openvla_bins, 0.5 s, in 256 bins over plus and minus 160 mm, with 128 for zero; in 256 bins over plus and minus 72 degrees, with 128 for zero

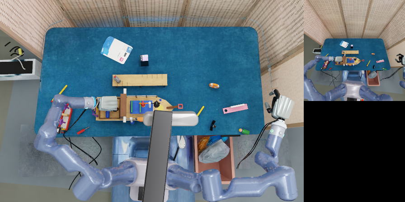R 571 -8 1141, -36 -37 86, 29 -92 -27, 34, tips -34 79 132, -32 136 132, -28 83 92, -42 84 79, -72 98 93. L -251 41 1326, -24 33 91, 97 5 24, 37, tips 17 78 125, 15 137 127, 15 85 84, 29 85 71, 58 99 87. Camera 1422, 0 -17 -99

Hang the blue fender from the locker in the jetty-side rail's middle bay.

128 128 128 128 128 128 89 128 128 128 128 128 128 128 128 128 128 128 128 128 128 128 123 135 148 128 128 128 119 128 128 128 128 128 128 128 128 128 128 128 128 128 128 128
